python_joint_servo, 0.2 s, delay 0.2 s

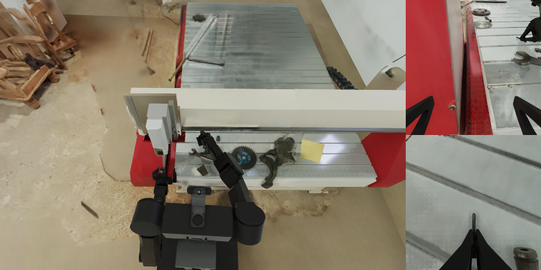R joints -54 -5 49 -27 -37 1 32, 667 24 14, 60 31 -74, 46 -89 0, 4. L joints -16 -4 2 115 5 -1 -29, 372 226 79, 94 -1 -35, -1 -100 0, 99. Camera -187 -18 1351, 55 2 -83, 5 -100 1
right.servo_j([-0.941, -0.096, 0.861, -0.464, -0.638, 0.020, 0.555])
right.gripper.move(0.004)
left.servo_j([-0.282, -0.074, 0.038, 2.006, 0.080, -0.013, -0.509])
left.gripper.move(0.099)

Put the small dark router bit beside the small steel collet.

right.servo_j([-0.950, -0.112, 0.867, -0.448, -0.640, 0.025, 0.555])
right.gripper.move(0.000)
left.servo_j([-0.285, -0.078, 0.042, 2.007, 0.085, -0.015, -0.507])
